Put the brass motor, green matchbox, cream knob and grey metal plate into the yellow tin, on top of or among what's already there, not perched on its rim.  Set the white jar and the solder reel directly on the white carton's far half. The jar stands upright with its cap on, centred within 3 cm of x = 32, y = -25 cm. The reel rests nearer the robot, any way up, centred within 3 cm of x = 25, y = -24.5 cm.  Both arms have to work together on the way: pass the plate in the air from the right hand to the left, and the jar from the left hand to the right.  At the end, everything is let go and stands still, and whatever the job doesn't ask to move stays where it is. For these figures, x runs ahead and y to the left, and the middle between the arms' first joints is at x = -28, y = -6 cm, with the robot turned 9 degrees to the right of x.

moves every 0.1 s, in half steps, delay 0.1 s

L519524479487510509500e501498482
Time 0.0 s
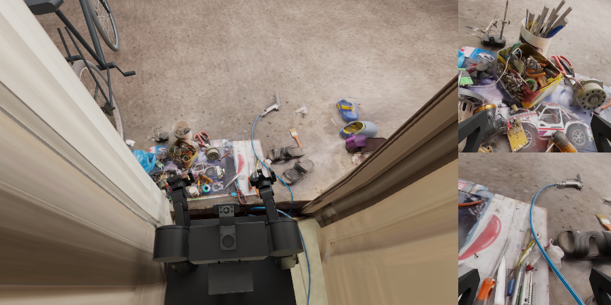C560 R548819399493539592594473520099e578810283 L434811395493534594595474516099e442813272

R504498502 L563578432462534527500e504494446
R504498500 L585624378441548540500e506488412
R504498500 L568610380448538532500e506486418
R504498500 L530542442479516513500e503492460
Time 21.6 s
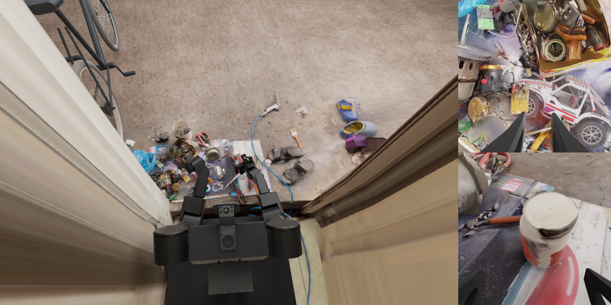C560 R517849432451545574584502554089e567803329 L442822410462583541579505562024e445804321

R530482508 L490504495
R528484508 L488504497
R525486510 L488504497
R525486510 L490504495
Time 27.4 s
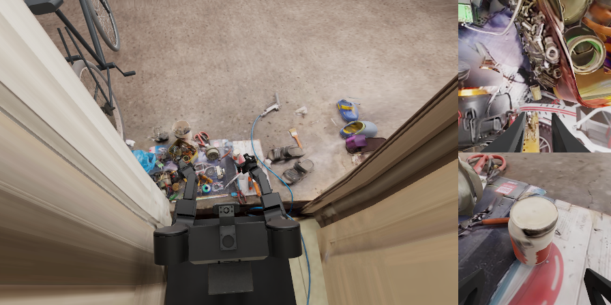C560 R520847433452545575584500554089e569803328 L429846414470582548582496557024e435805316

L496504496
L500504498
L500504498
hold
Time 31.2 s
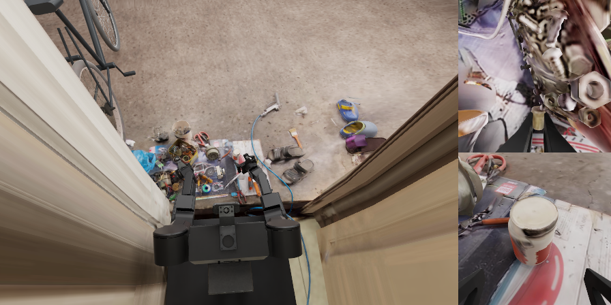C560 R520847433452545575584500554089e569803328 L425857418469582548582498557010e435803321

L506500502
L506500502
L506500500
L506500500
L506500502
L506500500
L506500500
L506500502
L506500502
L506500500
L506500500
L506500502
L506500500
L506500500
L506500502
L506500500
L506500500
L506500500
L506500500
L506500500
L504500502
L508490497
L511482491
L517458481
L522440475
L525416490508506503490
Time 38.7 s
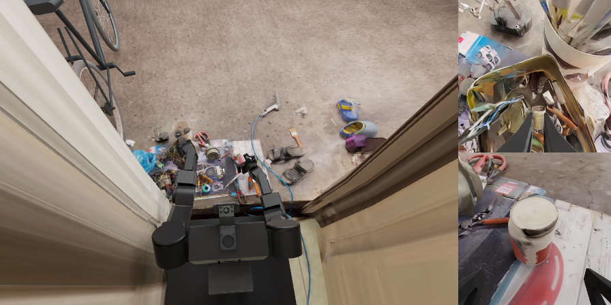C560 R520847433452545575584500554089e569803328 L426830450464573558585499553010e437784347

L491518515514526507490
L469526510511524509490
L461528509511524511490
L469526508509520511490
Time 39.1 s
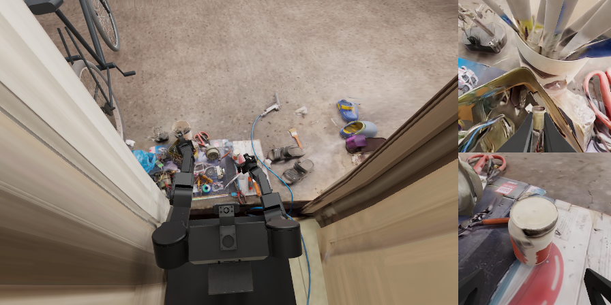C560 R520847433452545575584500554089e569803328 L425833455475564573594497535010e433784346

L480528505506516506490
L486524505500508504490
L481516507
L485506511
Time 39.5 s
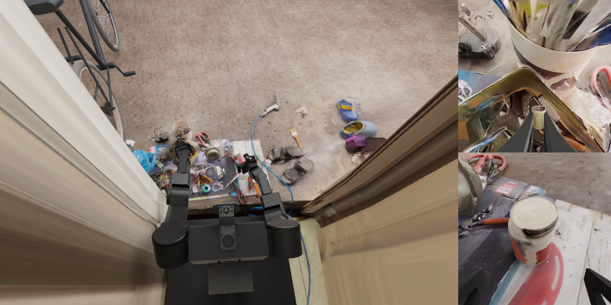C560 R520847433452545575584500554089e569803328 L423838456478562576596499529010e430782347

L490510505
L494506500500502502514
L498502500500502500509
L498498500500502500507
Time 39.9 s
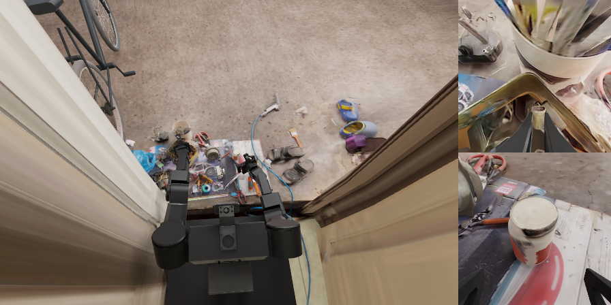C560 R520847433452545575584500554089e569803328 L422839457478561576596499528018e430779349

hold
L496498500
L494500500
L494490500
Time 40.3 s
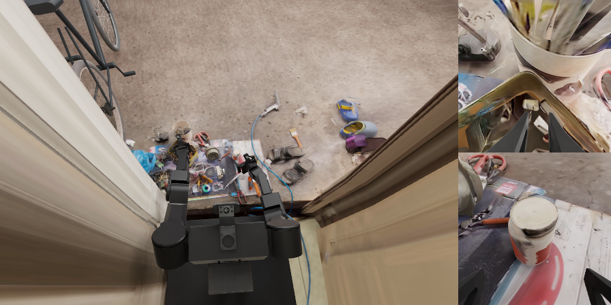C560 R520847433452545575584500554089e569803328 L422839457479562576596499528018e430780349

L496480500
L498466496500498502500
L496452494500494502500
L509440487500490502500
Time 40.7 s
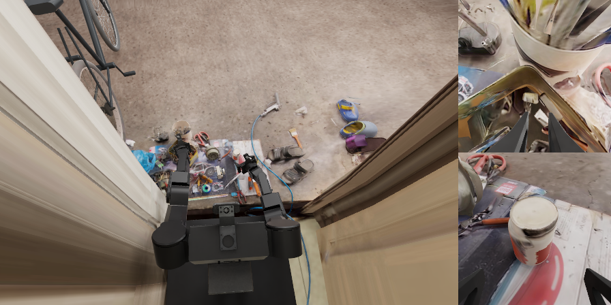C560 R520847433452545575584500554089e569803328 L423837454478566571595498531018e431783346

L522438477498484500500
L536448468498484498500
L546460467496486496500
L550470477498492496500
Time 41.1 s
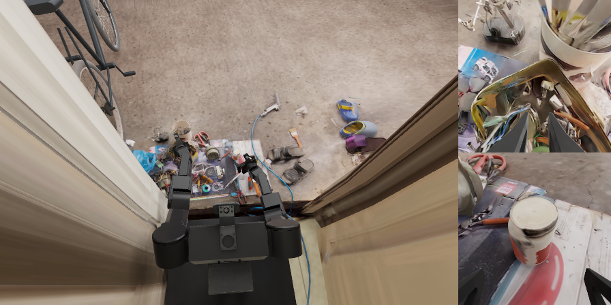C560 R520847433452545575584500554089e569803328 L423830446468572561589500546018e432788341

L535476480500494498500
L521482479498494498500
L520490477498496498500
L521490483498496500500
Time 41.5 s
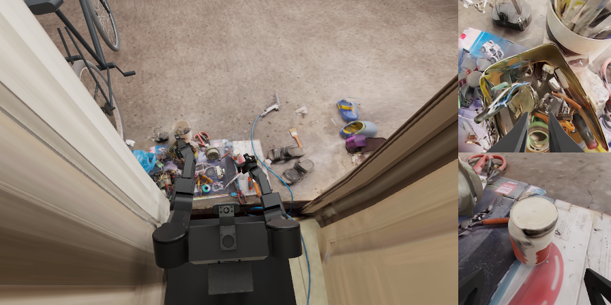C560 R520847433452545575584500554089e569803328 L425828441466575557585500552018e434791339

L523488488500498500500
L526488496502500498500
L523490492500500498539
L521492487498498500539
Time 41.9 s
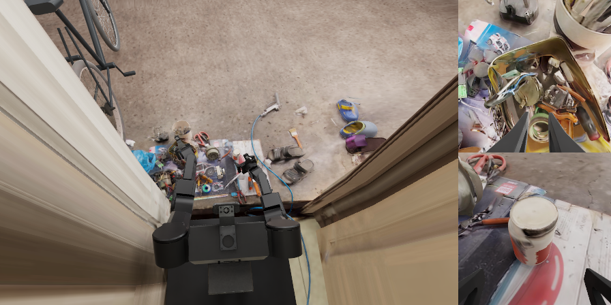C560 R520847433452545575584500554089e569803328 L426828438465577553583499555032e435792338

L519490487500498500525
L524492494502502500506
L522492500e498500500
L520494501e498498502
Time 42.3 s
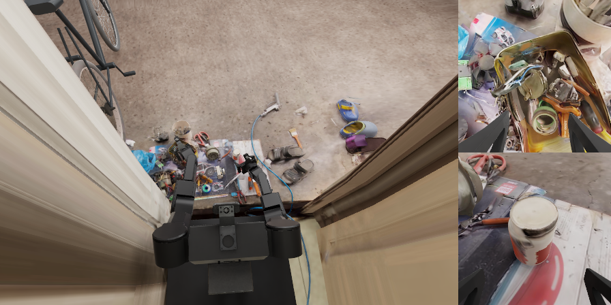C560 R520847433452545575584500554089e569803328 L427828436464578552582500558056e435793337

L512492503
L500488502
L500488502
L498490502
L498490502
L500490502
L500490502
L500490502
L500490502
L500490502
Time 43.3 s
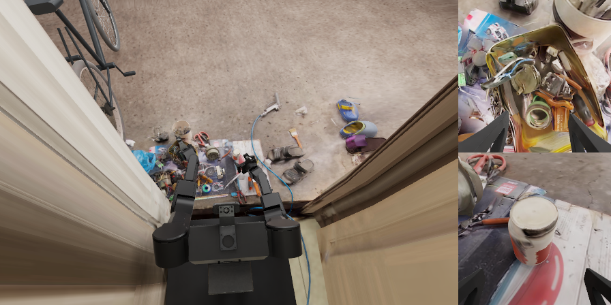C560 R520847433452545575584500554089e569803328 L429828436465578552583499556056e435793337

L500494500
L498496500
hold
hold
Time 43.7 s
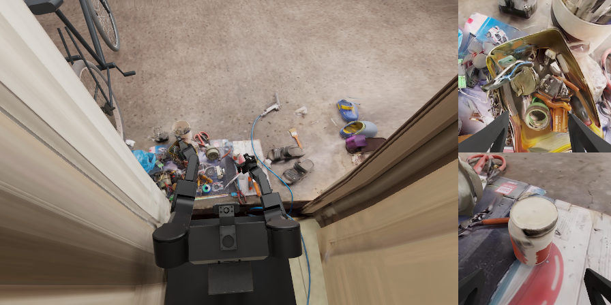C560 R520847433452545575584500554089e569803328 L429827437465577553583499556056e435793337

hold
hold
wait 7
L500504494498498498500e504502498
L498510478492492497500e513510491
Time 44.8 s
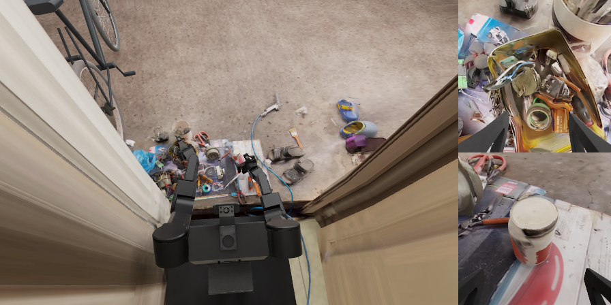C560 R520847433452545575584500554089e569803328 L429827436464577553583500556056e436794336

L497520456486486495500e523520482
L505530434483480489500e538530471
L518538415479474485500e553536462
L523542401475470480500e561536456
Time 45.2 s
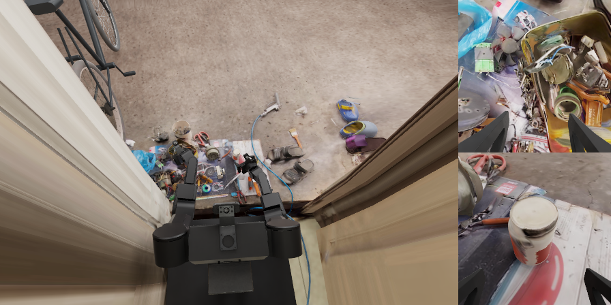C560 R520847433452545575584500554089e569803328 L423831423457583536573509567056e439798331

L517540395475466480500e561534454
L512538391477462482500e561532452
L517536393479464483500e559528454
L523534403481468483500e553522458
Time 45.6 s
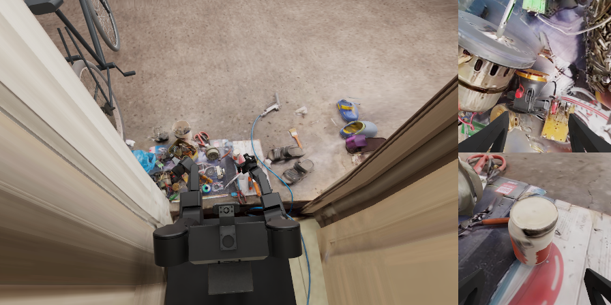C560 R520847433452545575584500554089e569803328 L422838400458591508555518582056e448804323

L523524423485476485500e544516467
L521514455493486489500e531508480
L519506485499494492500e521502493
L520504499500498494500
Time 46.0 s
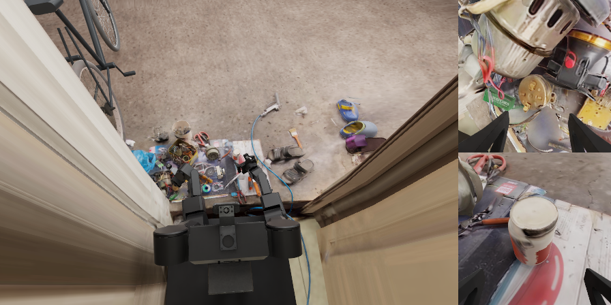C560 R520847433452545575584500554089e569803328 L422841389462592497546522586056e453806317

L520502503
L522502504
L522502504
L522502504
L522502504
L520502503
L516500503
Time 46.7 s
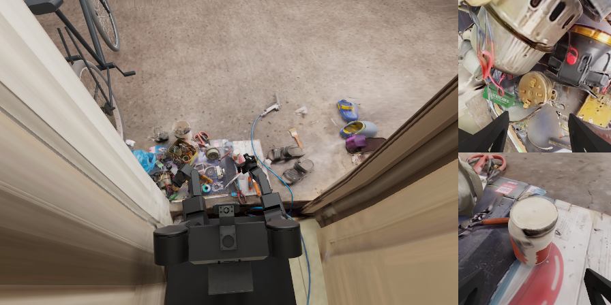C560 R520847433452545575584500554089e569803328 L424842389464593497546521586056e454806317

L506500502
L502498502
L504498502
L504498502
L502498502
L504498502
L504498504
L504498504
L504500502
hold
L504500502
L504500502
L504500502
L504500502
L504500502
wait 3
L498502498506510500500
L494508494510518499500
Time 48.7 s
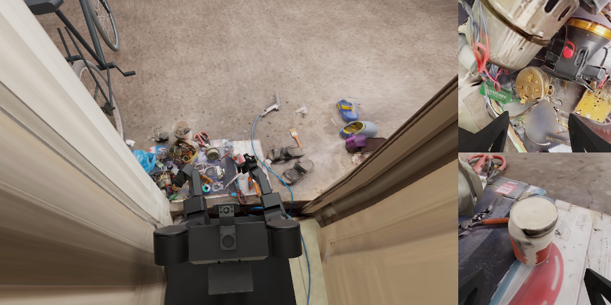C560 R520847433452545575584500554089e569803328 L425842389464593498547520586056e454807316

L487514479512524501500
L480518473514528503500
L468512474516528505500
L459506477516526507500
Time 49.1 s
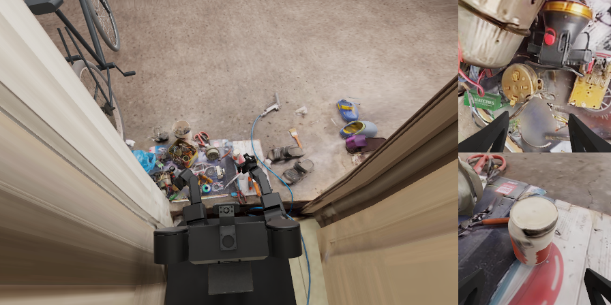C560 R520847433452545575584500554089e569803328 L426846388470594516565508576056e453810307

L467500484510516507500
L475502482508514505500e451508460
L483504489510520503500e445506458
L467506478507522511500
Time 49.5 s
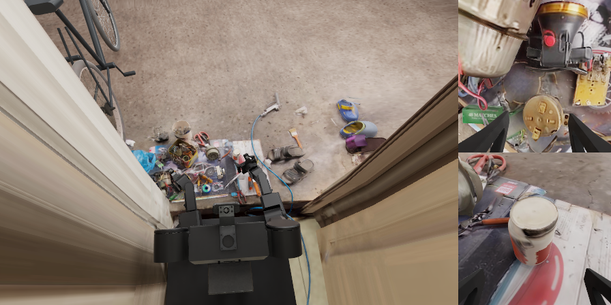C560 R520847433452545575584500554089e569803328 L424846387472592528574502567056e447812299

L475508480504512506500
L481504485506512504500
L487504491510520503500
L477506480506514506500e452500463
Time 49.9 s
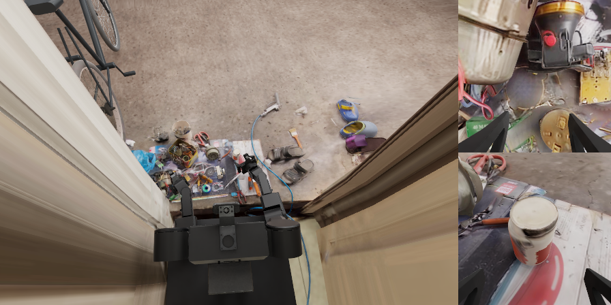C560 R520847433452545575584500554089e569803328 L423847386476590537581498558056e442813293

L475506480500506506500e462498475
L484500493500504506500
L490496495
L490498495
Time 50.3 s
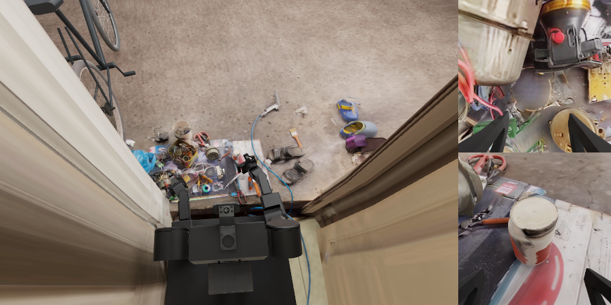C560 R520847433452545575584500554089e569803328 L421848384476589537582499557056e439813290

L490498495
L490500493
L492500493
L490500495
L492500495
L492500493
L490500493
L492500493
L490500493
L492500495
L490500493
L492500493
L490500493
L490500495
L492500493
L490500493
L492500495
L492500493
L492500493
L492500493
L492500493
L494500496498504502500e490500495
L500500498496512500500e492500495
L510496505494522496500e494500498
L516492505495526492500e496500502
L514484507495530490500e498500504
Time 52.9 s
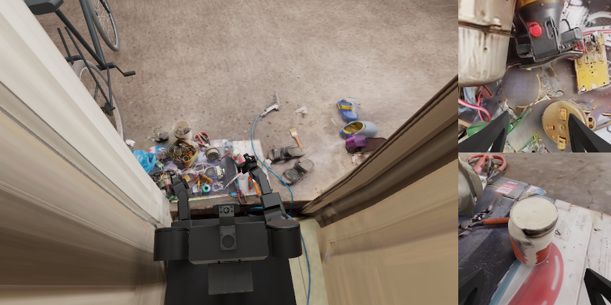C560 R520847433452545575584500554089e569803328 L426848385485592537590497543056e439813290

L516478507495534492500e499500508
L513472509496534494500e501498512
L516470507496536494500e503498514
L510472503496532496500e503500512
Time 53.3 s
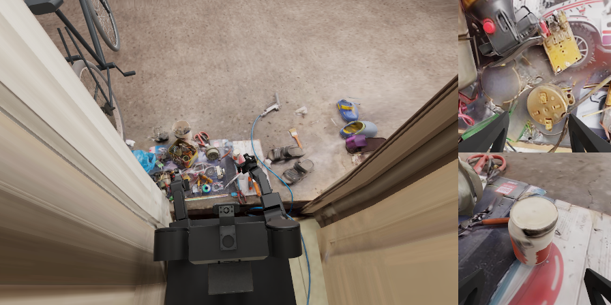C560 R520847433452545575584500554089e569803328 L430845384500595533599494516056e439813290

L506476500498528498500e503500510
L506478502500522498500e505500508
L504484502500510498500e505500508
L504488506e504500506
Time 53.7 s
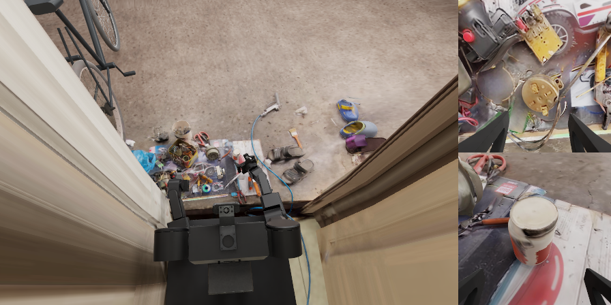C560 R520847433452545575584500554089e569803328 L431842383505595529600494501056e439813291

L505492508
L506494506
L506494506
L506494506
L506494506
L506494506
L506494506
L506496504
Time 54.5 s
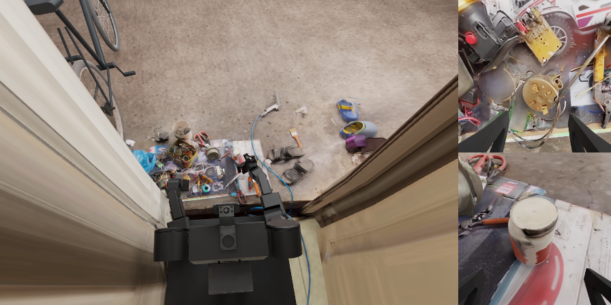C560 R520847433452545575584500554089e569803328 L431841383506595530600494500056e439813292

L504500502
hold
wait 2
L500510498500504500506
L500520496500506500506
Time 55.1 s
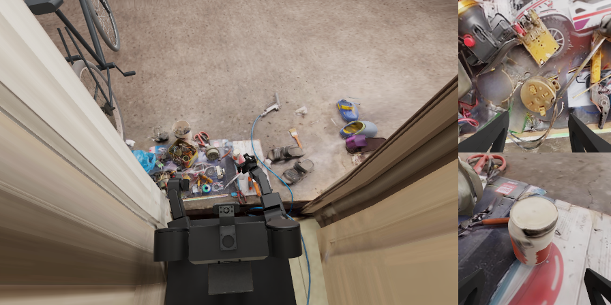C560 R520847433452545575584500554089e569803328 L432841384507595531600493499059e439813292

L499536492498506500500
L497552488496508502500
L493546483494506502500e471498486
L489546481492502503500e469496488
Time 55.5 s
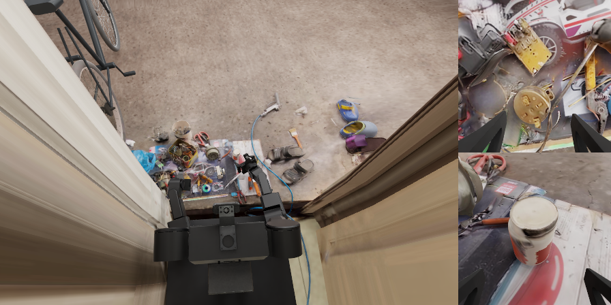C560 R520847433452545575584500554089e569803328 L434845386510594534599491495061e439812292

L483542489494502506500
L487544489492502505500
L487536491492502505500
L487528491494500506500
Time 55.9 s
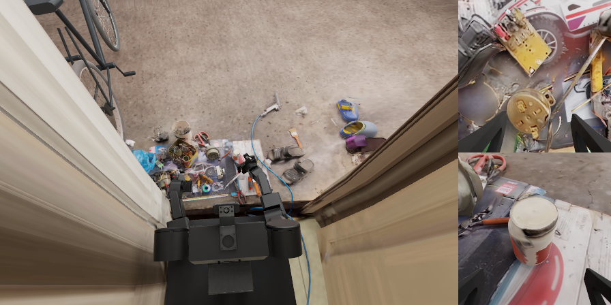C560 R520847433452545575584500554089e569803328 L435851385510594532599491495061e437812291

L484524495
L484524497
L486524497
L486524497496502504500
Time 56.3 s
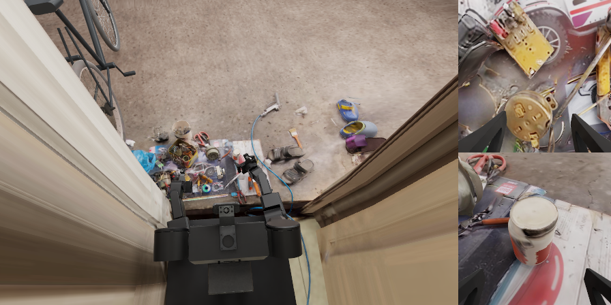C560 R520847433452545575584500554089e569803328 L434853386510594533600491496061e436812291

L486524493496502504500
L487522489494502504473
L487520487494502504473
L491520487494502504484
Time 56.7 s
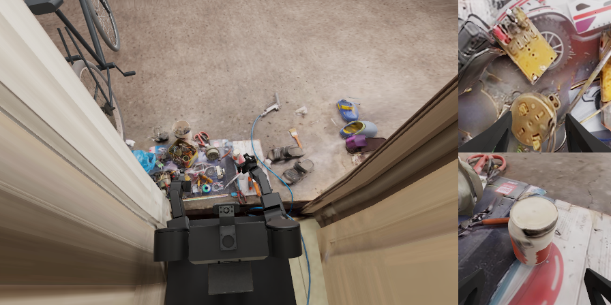C560 R520847433452545575584500554089e569803328 L434853388509594534600492495036e436812292

L493522483492502503500
L493522483492502503500
L493522483494502504500
L493522483494502504500
L493522483492502503500
L493522483492502503500
L493522483494502504500
L493522483494502504500
L493522483492502503500
L493522483492502503500
L493522483494502504500
L493522483494502504500
L493522483492502503500
L493522483492502503500
L493522483494502504500
L493522483494502504500
L493522483492502503500
L493522483492502503500
L493522483494502504500
L493522483494502504500
L493522483492502503500
L493522483492502503500
L493522483494502504500
L493522483494502504500
L493522483492502503500
L493522483492502503500
L493522483494502504500
L493522483494502504500
L493522483492502503527
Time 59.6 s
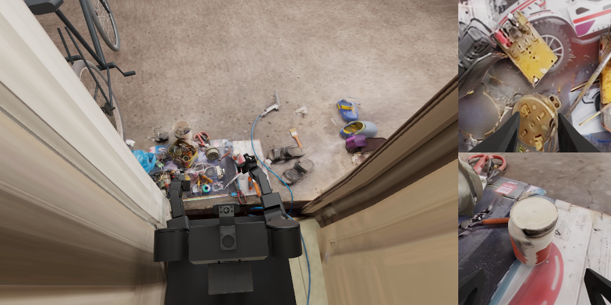C560 R520847433452545575584500554089e569803328 L434853388509594534600492495035e436812293

L493522483492502503527
L491518485494500504516
L489514487
L491514487
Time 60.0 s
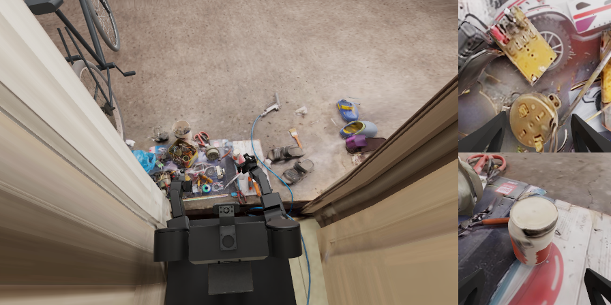C560 R520847433452545575584500554089e569803328 L434854387510594533600492495061e436812293

L491514487
L491514487
L493512489
L491510489
